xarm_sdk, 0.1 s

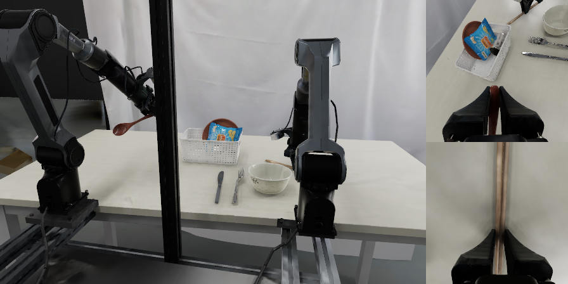R 367 -305 12, 1 0 -100, 83 -56 1, 12. L 300 143 196, 44 -54 -72, -89 -36 -27, 11. Camera -616 -167 413, 94 14 -31, 15 -99 0
right.set_servo_cartesian([366.6, -304.9, 12.2, 179.6, -0.2, 55.8])
right.set_gripper_position(104)
left.set_servo_cartesian([299.7, 143.1, 196.2, -159.4, -40.0, -81.5])
left.set_gripper_position(93)

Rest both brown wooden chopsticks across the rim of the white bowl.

right.set_servo_cartesian([362.5, -306.3, 6.7, 180.1, 0.3, 55.4])
right.set_gripper_position(0)
left.set_servo_cartesian([299.6, 143.1, 196.3, -159.3, -40.0, -81.7])
left.set_gripper_position(0)
